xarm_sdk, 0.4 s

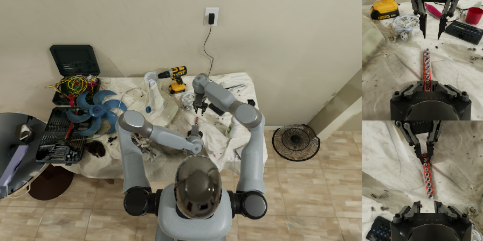R 611 -49 65, -1 -1 -100, 27 96 -1, 29. L 518 -26 13, 70 -8 -71, -12 -99 0, 15. Camera -160 33 1273, 51 3 -86, 2 -100 -2
right.set_servo_cartesian([610.8, -48.9, 64.6, -179.6, -0.3, 164.5])
right.set_gripper_position(243)
left.set_servo_cartesian([517.9, -26.2, 13.5, 179.9, -44.7, -6.7])
left.set_gripper_position(128)

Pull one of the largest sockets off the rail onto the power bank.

right.set_servo_cartesian([611.6, -37.8, 63.8, -179.7, -0.2, 165.1])
right.set_gripper_position(235)
left.set_servo_cartesian([517.7, -26.3, 13.5, 179.8, -44.7, -6.6])
left.set_gripper_position(69)
